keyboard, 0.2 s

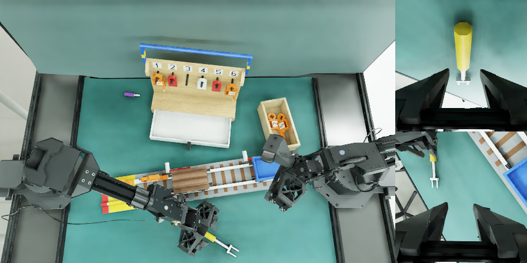R 204 834 123, -43 88 -18, 48 40 78, 32. L 51 1001 15, 42 87 -24, 51 -1 86, 38. Camera 1035, 1 94 33, 100 -1 0

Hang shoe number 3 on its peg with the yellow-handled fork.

L> d2 f5 s2 x2
